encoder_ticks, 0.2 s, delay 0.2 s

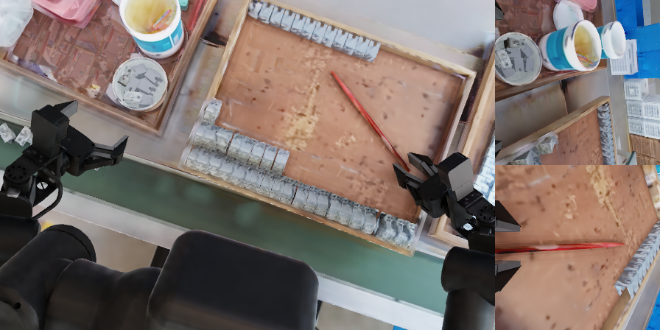R joints 16 -31 -9 -123 1 39 59, 384 -247 117, 46 61 -65, 80 -60 0, 30. L joints 52 8 42 -160 22 48 -31, 263 323 212, 80 -22 -56, -27 -96 -1, 107. Camera 123 0 1109, 16 5 -99, 32 -95 0
2225,1695,1947,647,2058,2488,2715,30,2643,2142,2522,229,2293,2597,1694,107

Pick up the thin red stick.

2214,1702,1966,665,2065,2479,2705,0,2643,2142,2522,229,2293,2597,1694,107
